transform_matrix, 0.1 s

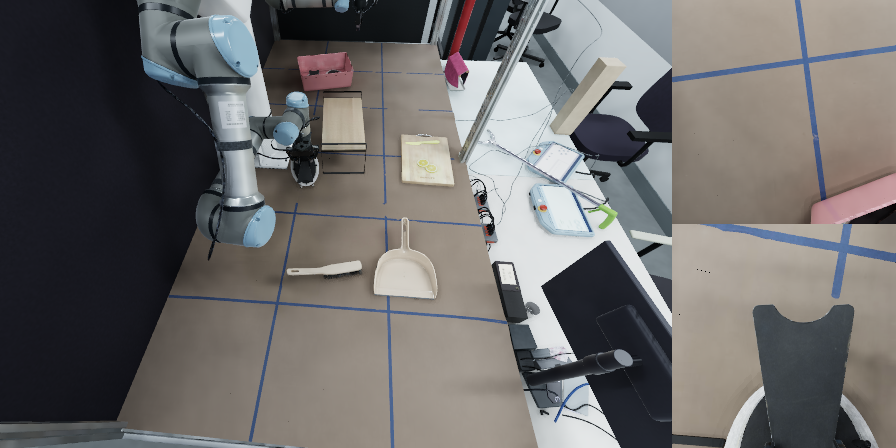R 231 -211 119, -1 2 -100, -99 -17 1, 42. L 440 833 246, -1 5 -100, -14 -99 -5, 87. Camera 438 -1128 1014, -4 56 -83, 100 7 -1
right matrix: 0.170 -0.985 -0.014 0.231 -0.985 -0.170 0.022 -0.211 -0.024 0.010 -1.000 0.119; gripper: 0.042
left matrix: 0.990 -0.139 -0.006 0.440 -0.138 -0.989 0.050 0.833 -0.013 -0.049 -0.999 0.246; gripper: 0.087

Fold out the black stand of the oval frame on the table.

right matrix: 0.438 -0.891 -0.117 0.203 -0.883 -0.451 0.130 -0.220 -0.169 0.046 -0.985 0.138; gripper: 0.002
left gripper: 0.088
